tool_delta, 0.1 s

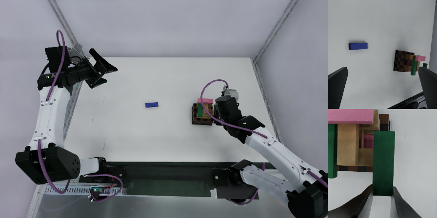R 253 720 356, 9 69 71, 99 1 -14, 24. L -240 553 475, 44 51 74, 69 -72 9, 92. Camera 852, -1 88 48, 100 1 0

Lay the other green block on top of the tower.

R504487497500502500490 L500500500500500500500
